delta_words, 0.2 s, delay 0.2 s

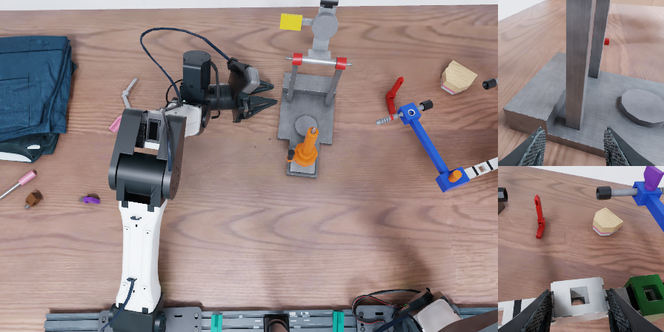R 466 681 256, -14 48 87, 97 -10 21, 36. L 47 840 469, 96 20 17, 18 -4 -98, 38. Camera 891, 0 94 33, 100 0 0

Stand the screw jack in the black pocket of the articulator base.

R right 0 close 36 L left 1 up 14 away 1 tipaway 2 cw 2 tipright 2 open 1
